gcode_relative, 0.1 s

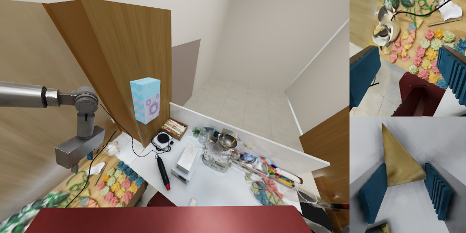R -64 -579 15, -18 -2 -98, -12 99 0, 35. L 225 393 402, -26 42 -87, 92 -16 -35, 57. Base. Camera 59 -2 855, 71 -2 -70, -1 -100 1

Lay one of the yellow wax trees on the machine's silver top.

T1 G91 G1 X0.0 Y0.0 Z0.0 A0.0 B0.0 C0.0 S30.0
T2 G91 G1 X0.0 Y0.0 Z0.0 A0.0 B0.0 C0.0 S55.8
